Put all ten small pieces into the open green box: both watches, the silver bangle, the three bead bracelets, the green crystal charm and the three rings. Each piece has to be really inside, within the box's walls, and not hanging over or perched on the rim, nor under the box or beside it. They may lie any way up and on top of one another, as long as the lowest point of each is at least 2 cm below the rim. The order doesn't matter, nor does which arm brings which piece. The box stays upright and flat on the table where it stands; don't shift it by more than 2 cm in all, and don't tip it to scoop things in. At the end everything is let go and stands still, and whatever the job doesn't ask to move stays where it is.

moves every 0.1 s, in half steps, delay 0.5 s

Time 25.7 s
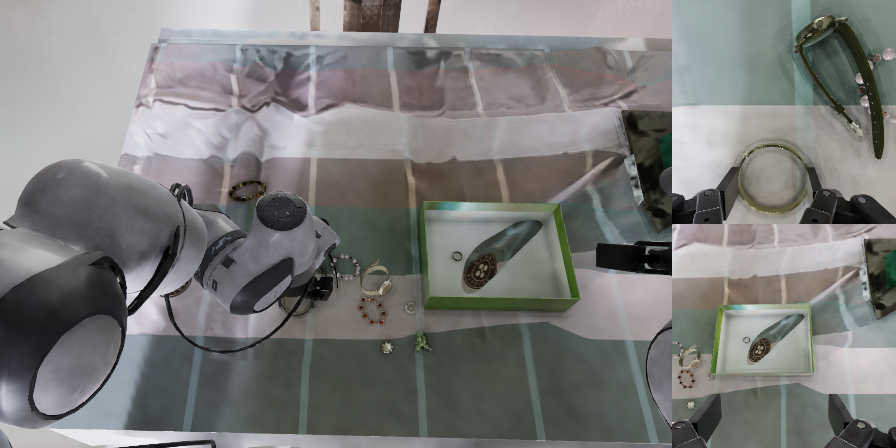C561 R592646318500589546600501497088e572599169 L482743338500600500600500498058e437587280

L497500496500500500460
L497498496500500500460
L497498496500500500460
L497498496
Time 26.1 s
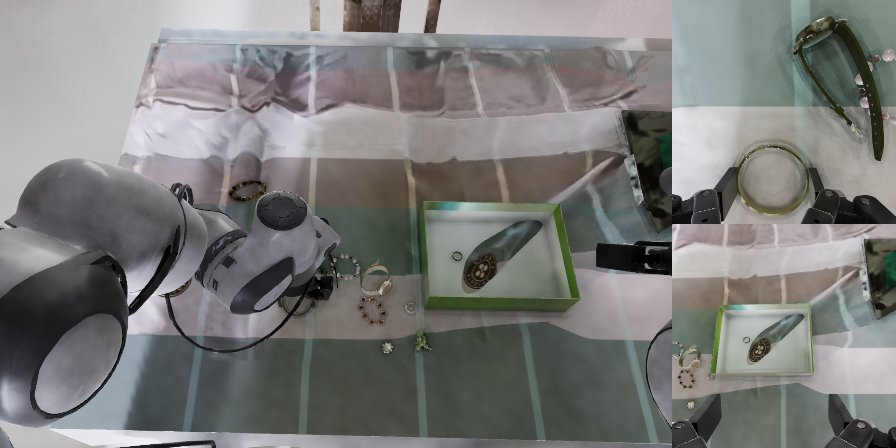C561 R592646318500589546600501497088e572599169 L482743338500600500600500498059e438587280

L497498496
L497498496
L497498496
L497498496
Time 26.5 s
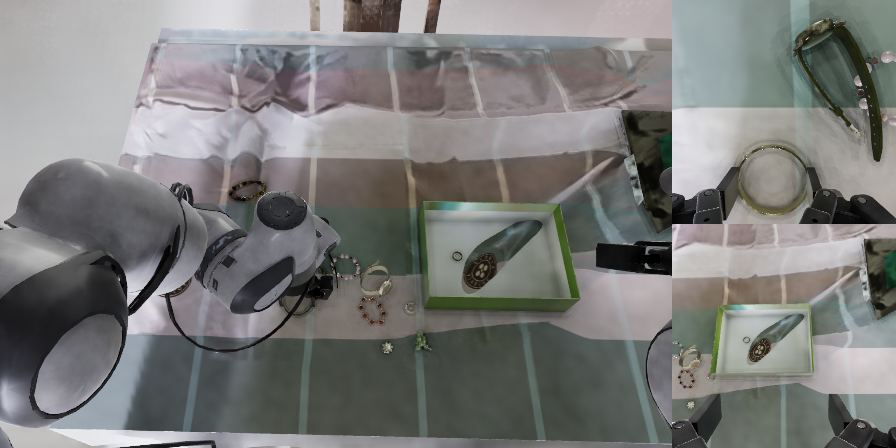C561 R592646318500589546600501497088e572599169 L482743338500600500600500498058e438587280

L497498496
L497498496
L497498496
L497498496
L497498496
L497498496
L501476496
L505454495
L535416501
L563384505
L593370510
L614370515
L628380519
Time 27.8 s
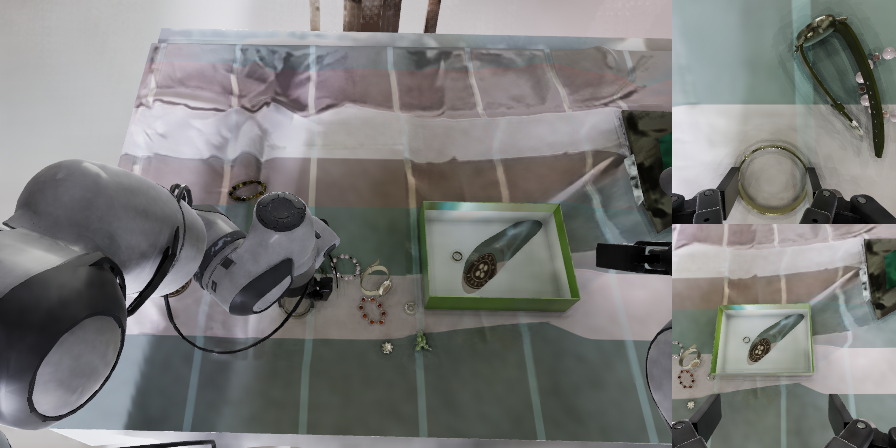C561 R592646318500589546600501497088e572599169 L482742338500600500600500498058e437586279

L638394517494498501490
L630414515492498501490
L616428515492498499490
L608446516492496499490
